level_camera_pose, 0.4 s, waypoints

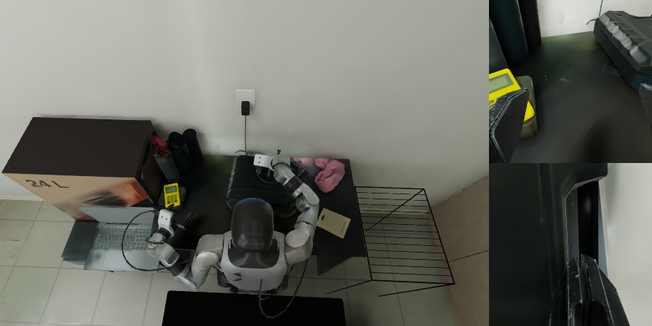R 99 1047 599, -23 86 45, 18 -42 89, 0. L -258 1003 369, 40 26 88, 92 -6 -40, 82. Camera 1146, -1 87 50, 100 1 0
R525762400477586545518458589000 L436751342540526588592494460082

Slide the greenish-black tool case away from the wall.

R522760404480587546512456589000
